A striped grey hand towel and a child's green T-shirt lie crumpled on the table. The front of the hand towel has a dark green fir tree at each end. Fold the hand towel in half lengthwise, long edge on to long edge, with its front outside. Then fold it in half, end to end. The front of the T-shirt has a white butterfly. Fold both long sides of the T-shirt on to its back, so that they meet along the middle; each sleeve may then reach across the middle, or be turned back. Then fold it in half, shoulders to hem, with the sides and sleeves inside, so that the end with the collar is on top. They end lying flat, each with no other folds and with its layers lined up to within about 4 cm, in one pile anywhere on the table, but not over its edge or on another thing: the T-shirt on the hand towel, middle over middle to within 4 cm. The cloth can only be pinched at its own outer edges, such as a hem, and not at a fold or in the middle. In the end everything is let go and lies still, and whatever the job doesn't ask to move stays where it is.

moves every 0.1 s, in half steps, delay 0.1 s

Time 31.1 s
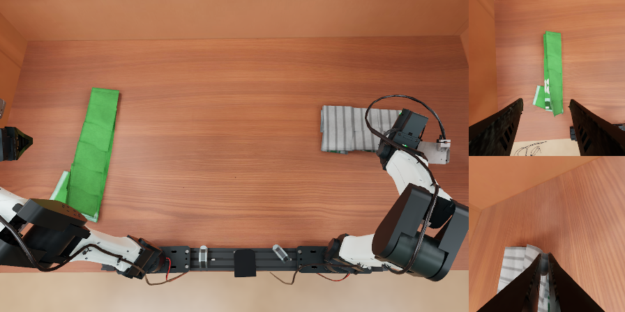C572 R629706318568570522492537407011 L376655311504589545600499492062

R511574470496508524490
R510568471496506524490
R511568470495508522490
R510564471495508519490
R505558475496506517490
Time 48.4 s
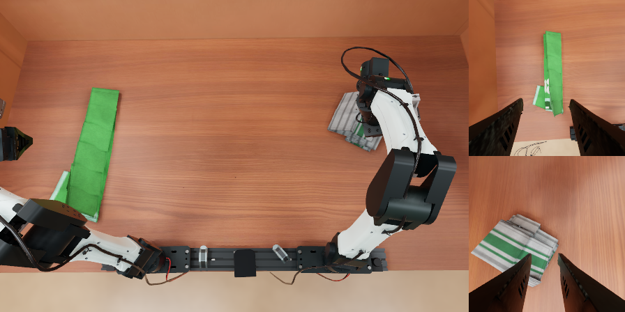C572 R603697334549587499493503400040 L376655311504589545600499492062

R510530497495534519500
R507528499496526517500
R503528495495516512500
R503526495495510509500
R504526492495506507500
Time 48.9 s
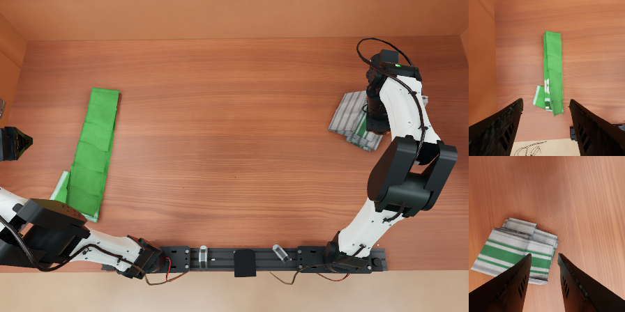C572 R604698335542591493479502402040 L376655311504589545600499492062

R505526493494504505500
R505526491491504505500
R505524493493502504500
R503514495
R502504499
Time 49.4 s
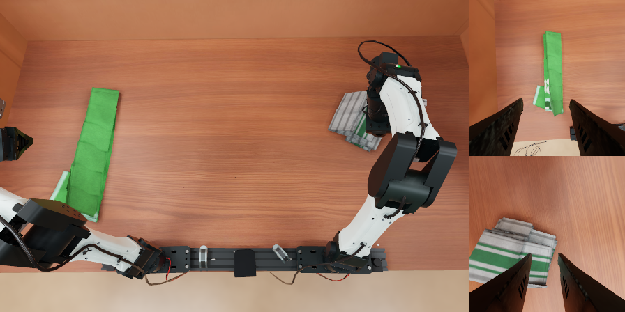C572 R605701334539591490477499403040 L376655311504589545600499492062

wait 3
R496502498503502503500
R494504499507504505500
R487508497515508509500
R481512495520514512500
R471508490528518516500
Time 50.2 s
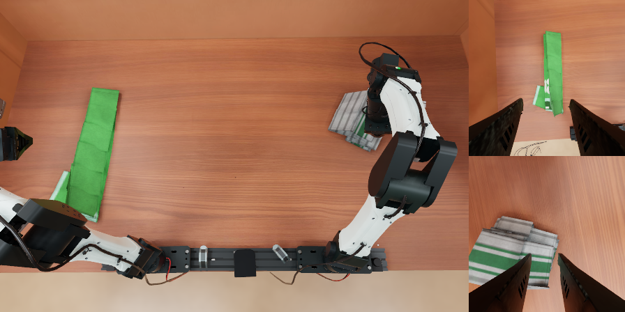C572 R604705334536593492474501403040 L376655311504589545600499492062

R468498495536522519500
R471502496538522521495
R473510496534522519495
R479508494521516516500
R484508493515510511500
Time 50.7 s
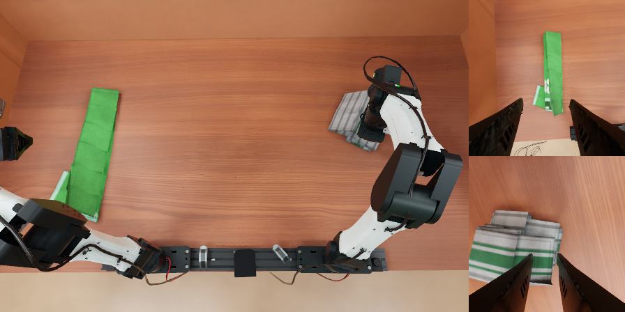C572 R599709334526596507462517409037 L376655311504589545600499492062

R492504499512508505500
R495504497511506504500
R496502498508504504500
R497504497507504502500
R499504498507502502500
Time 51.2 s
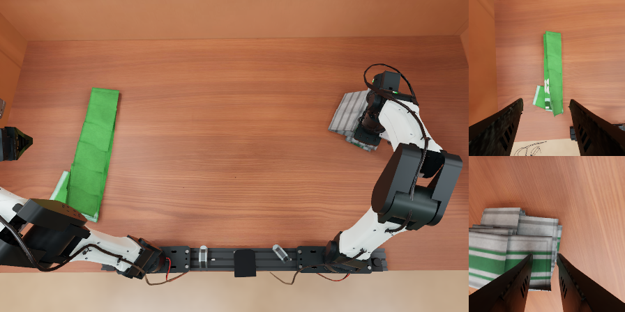C572 R599712335523597510458520411037 L376655311504589545600499492062

R499506496
R498502494
R498500494
R498498494
R498498494
R496498493
R495498494
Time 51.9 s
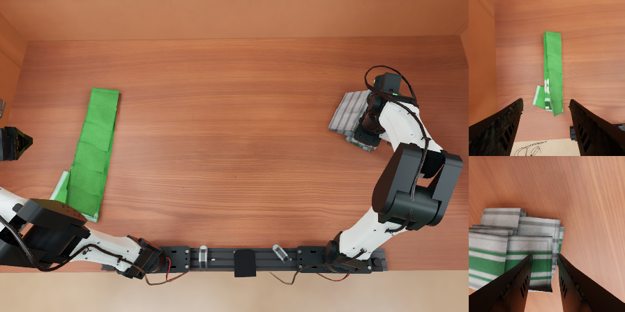C572 R599713335523597511458520412037 L376655311504589545600499492062

R497496497
R498490501
R498490501
R498492501
hold
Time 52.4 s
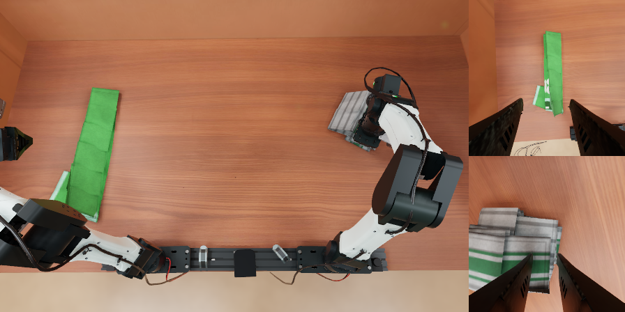C572 R599712334523597512458521412037 L376655311504589545600499492062

hold
R500500500500500500463
R500500500500500500463
R500500500500500500487
R500500500500500500489
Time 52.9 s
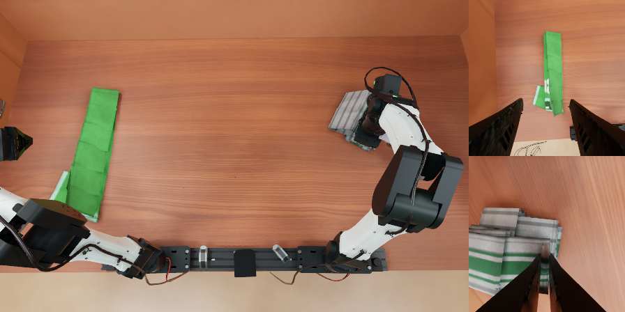C572 R599712334523597512458521412012 L376655311504589545600499492062

R500500500500500500489
R500500500500500500489
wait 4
R500490500
R500480500
R497456505502496499490
R493432514505494496490
R485408533514484491490
R480396545518476488490
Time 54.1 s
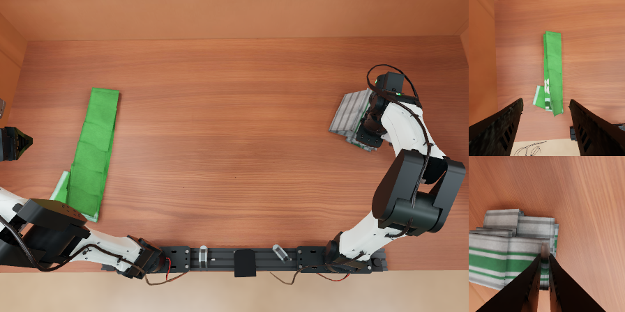C572 R599706334523596513458522412012 L376655311504589545600499492062

R464396550520466483490
R456400554519460479490
R454404551519456476490
R454402551520456474490
R453398549521456472490
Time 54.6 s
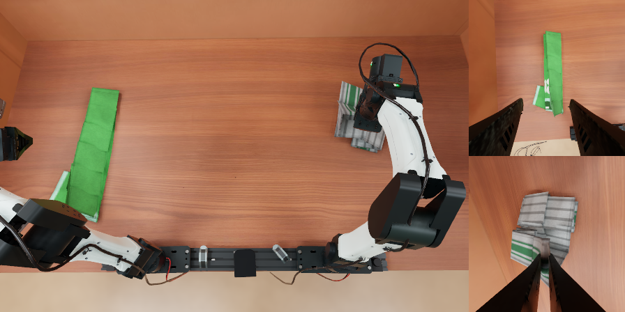C572 R589689342525592531481536409012 L376655311504589545600499492062

R449392552524456470490
R447390549526456468490
R444388546526456468490
R441386541526458468490
R439384540526458468490
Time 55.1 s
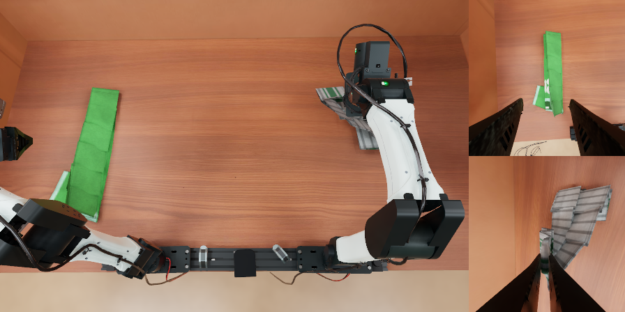C572 R577671350526581552511551415011 L376655311504589545600499492062

R434380536526460468490
R431380533527460467490
R429378527529462466490
R428378523529462466490
R427374518529464466490
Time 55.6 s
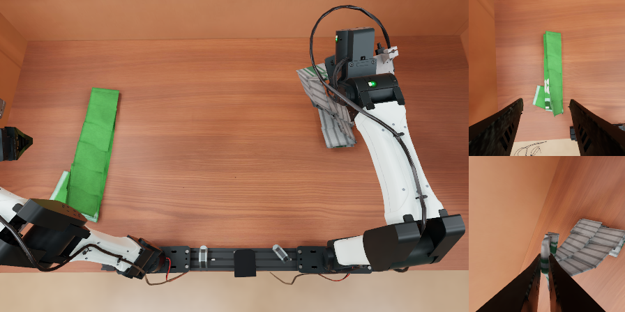C572 R561652356521567571541560431011 L376655311504589545600499492062

R426372517530466465490
R424372511532466466490
R423372507532468466490
R420372501533468465490
R418370498533470465490
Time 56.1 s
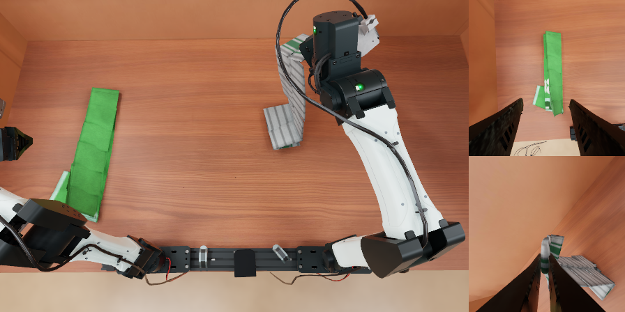C572 R544631359511549586565563456011 L376655311504589545600499492062

R416376492532472463490
R416378492533474465490
R413388491532474463490
R411398493531476462490
R406406489529478460490
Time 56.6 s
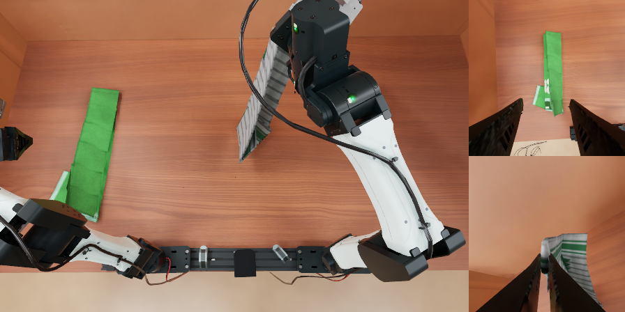C572 R525606355497526596581558487011 L376655311504589545600499492062

R405408485531478459490
R403408479531478459490
R402410475531480462490
R398416470529480466490
R392422467530478470490
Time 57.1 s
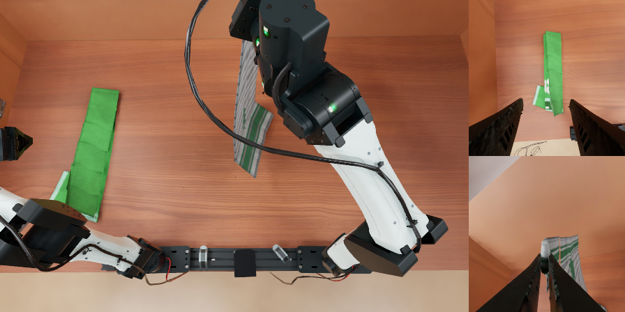C572 R505586349482507598590542513011 L376655311504589545600499492062

R412444474522482477490
R434466482514488483490
R451480491510492487490
R458488493507494489490
R462494495506494492490
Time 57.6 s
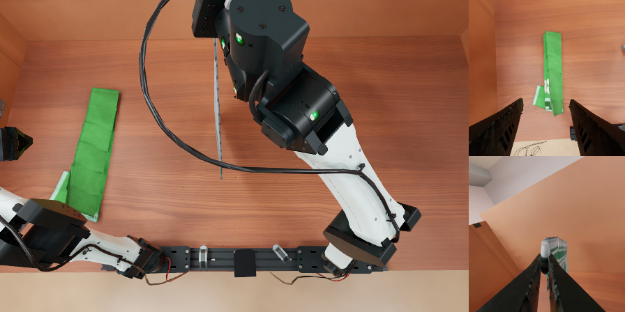C572 R493577343473498596590534526011 L376655311504589545600499492062

R466498497505494493490
R467498498503496495490
R465498498503494495490
R463500496502494496490
R463502496502494496490
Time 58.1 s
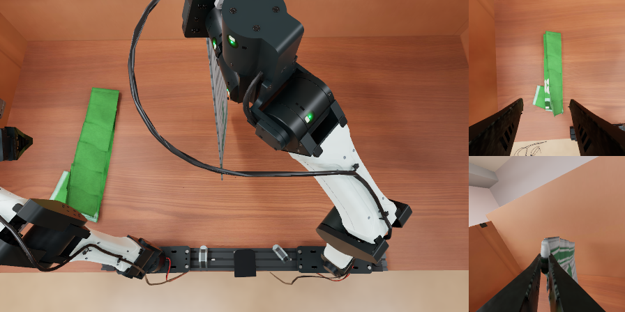C572 R490575342470496595590533529011 L376655311504589545600499492062

R467504498502494496490
R473508502501496494490
R477508503501496494490
R477508503501496494490
R478508502501498494490
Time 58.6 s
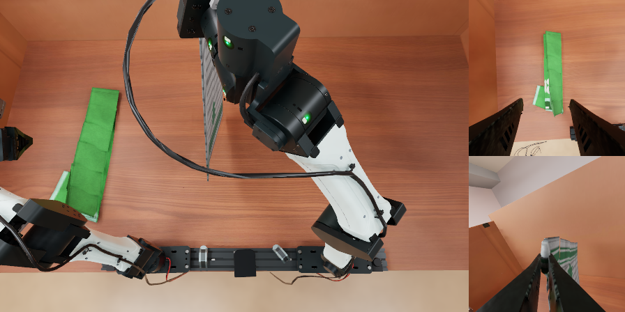C572 R489574342470495595589534530011 L376655311504589545600499492062

R478508502501498494490
R481510502501498494490
R488508502
R496502501
hold
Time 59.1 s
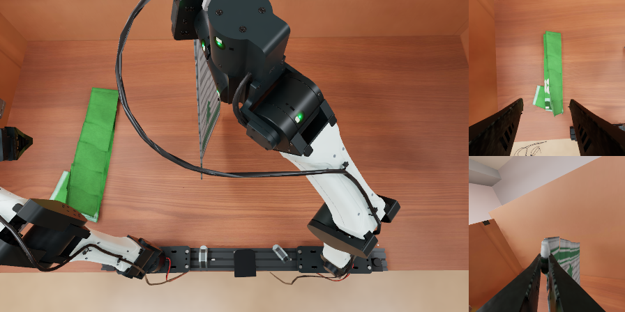C572 R487575342468496595590531531011 L376655311504589545600499492062

hold
hold
hold
R498504501
hold
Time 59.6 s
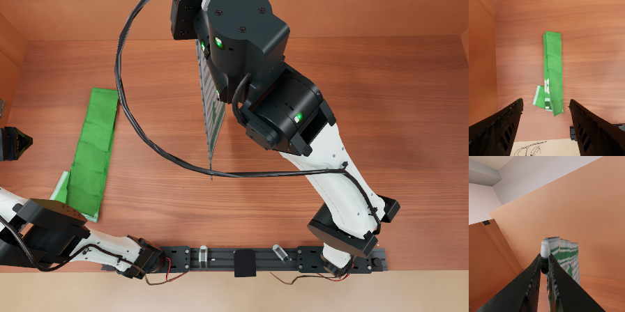C572 R486575342468495595590531531011 L376655311504589545600499492062

hold
R503498497
R503496497
R505496496
R506492495
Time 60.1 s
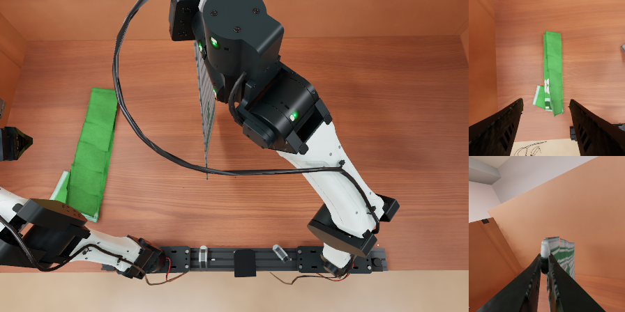C572 R486576343468496595590531531011 L376655311504589545600499492062

R506492495
R506492495
R506492495
R506492495
R506492495
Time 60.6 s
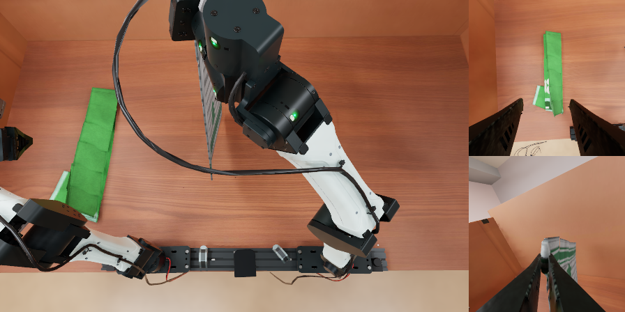C572 R486576343468496595590531531011 L376655311504589545600499492062

R506492495
R506492495
R506492495
R505492496
R503494497
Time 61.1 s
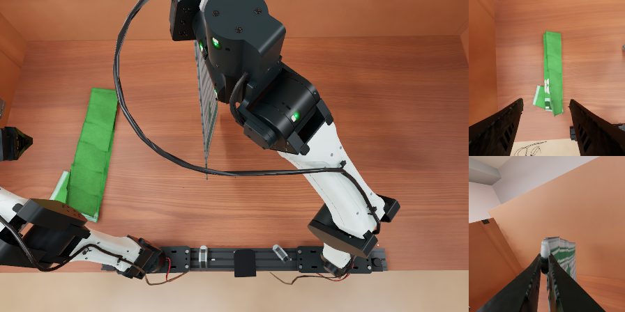C572 R486576342468496595590531531011 L376655311504589545600499492062

R502496499
hold
hold
hold
hold
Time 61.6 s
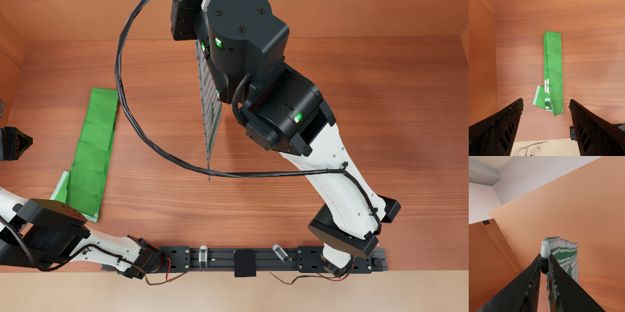C572 R487575342468495595590531531011 L376655311504589545600499492062

hold
R497504503
R497504503
R497504503
R497504503
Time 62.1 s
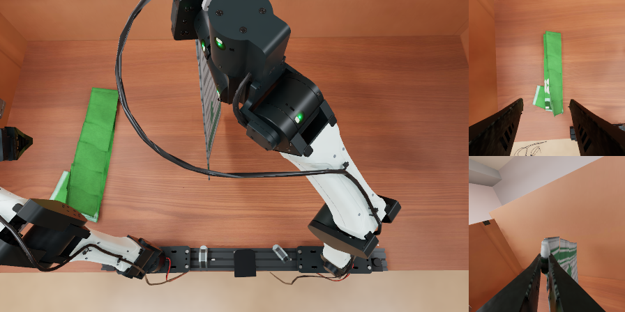C572 R487575342468495595590531531011 L376655311504589545600499492062

R497504503
R497504503
R497504503
R497504503
R497504503
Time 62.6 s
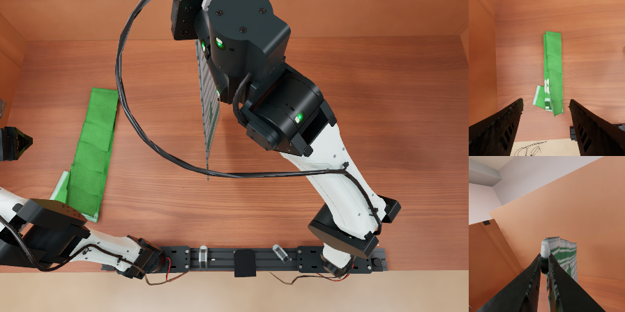C572 R487575342468495595590531531011 L376655311504589545600499492062

R497504503
R497504503
R498504501
R511502501499502498490
R523502499499504498490
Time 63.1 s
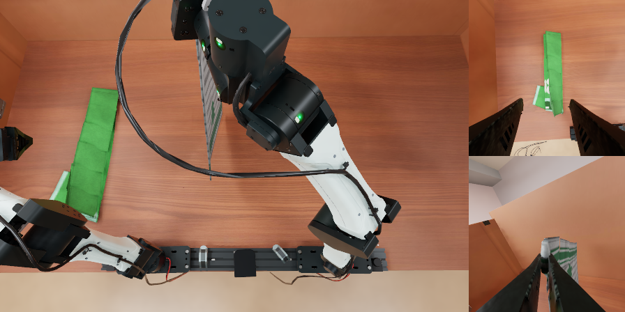C572 R487575342468495595590531531011 L376655311504589545600499492062

R551504499498510494490
R581498495498514494490
R582482492502514499490
R596480491503518500490
R597494492500520497490
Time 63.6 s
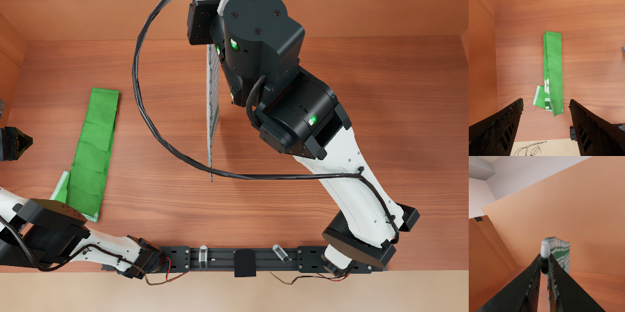C572 R494576341472498596592529527011 L376655311504589545600499492062

R605510499496524493490
R607516501495524494490
R608522499495526494490
R607526498493526495490
R604532497493526495490
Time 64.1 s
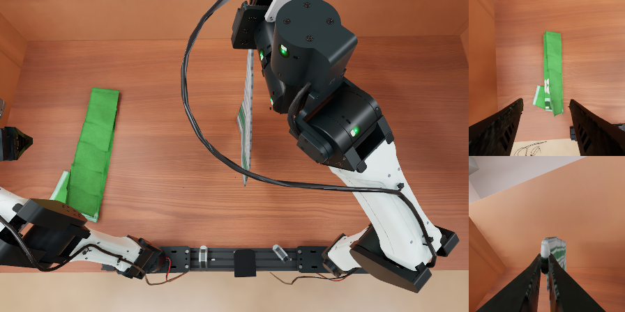C572 R513581340484504599596526514011 L376655311504589545600499492062

R601536497492526496490
R598540497492526496490
R596542497492526496490
R596546497490528498490
R594546495492528499490
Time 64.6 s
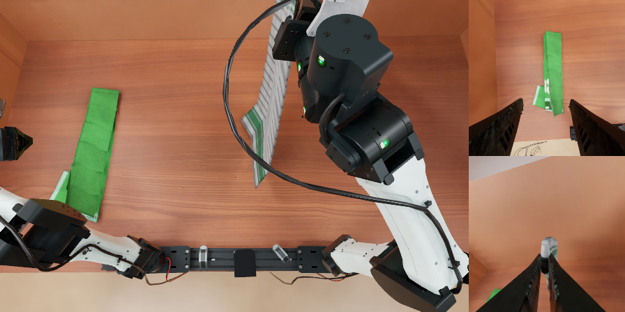C572 R530589340498510599598522499011 L376655311504589545600499492062

R594550495490528500490
R593554493490528500490
R590556493490528500490
R587558493490528500490
R587558493491528502490
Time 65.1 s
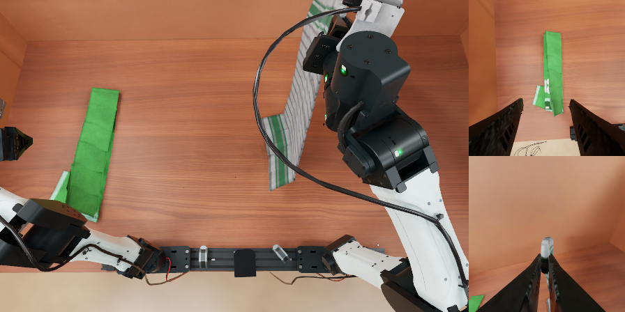C572 R545600339514518598597519483011 L376655311504589545600499492062

R587558493491530502490
R585558493490530503490
R585560493491530505490
R583562491491528505490
R583564491490528503490
